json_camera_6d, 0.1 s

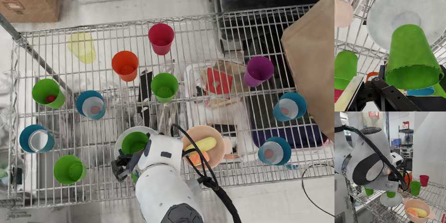R -78 83 752, -29 -26 92, -86 50 -13, 74. Camera 855, 0 -26 -97
{"arm": {"position": [-0.078, 0.083, 0.752], "rotation": [0.425, 0.829, 0.364, -0.858, 0.497, -0.130], "gripper": 0.074}}

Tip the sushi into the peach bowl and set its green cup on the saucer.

{"arm": {"position": [-0.078, 0.079, 0.749], "rotation": [0.406, 0.831, 0.381, -0.865, 0.484, -0.133], "gripper": 0.034}}
